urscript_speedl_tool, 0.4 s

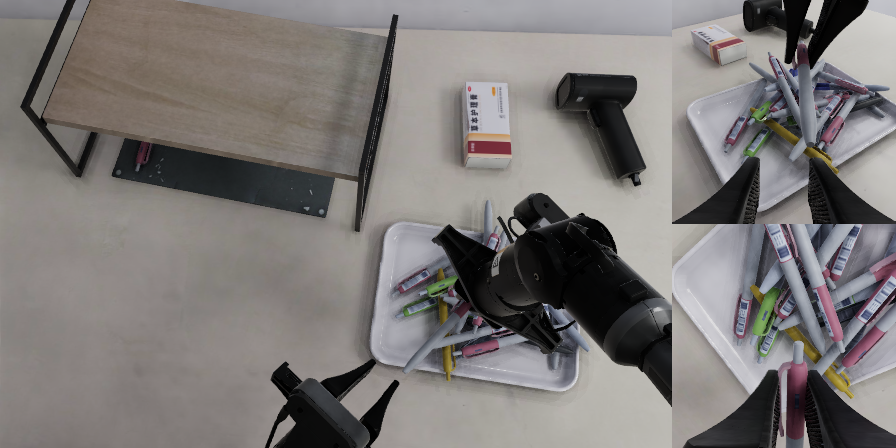R 154 752 210, -16 98 15, 70 22 -68, 14. L 44 756 116, 65 34 68, 73 0 -69, 26. Camera 877, 0 93 37, 100 0 0

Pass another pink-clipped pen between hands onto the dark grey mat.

speedl(in_tool([0.003, -0.003, 0.001, 0.00, 0.00, -0.01]), a=5) # right
rq_move(255) # right
speedl(in_tool([0.001, 0.005, 0.001, -0.01, 0.00, 0.01]), a=5) # left
rq_move(186) # left
